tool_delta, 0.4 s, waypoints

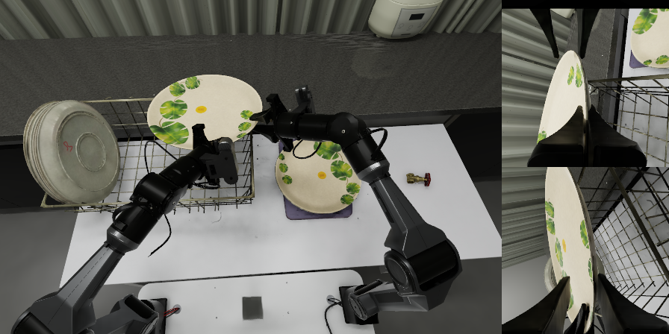R 14 513 395, -75 48 45, 33 87 -38, 26. L -67 527 347, 44 42 79, 17 83 -53, 3. Camera 865, 0 88 47, 100 0 0

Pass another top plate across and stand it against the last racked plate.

R508539470490504507505 L471469467508502469497
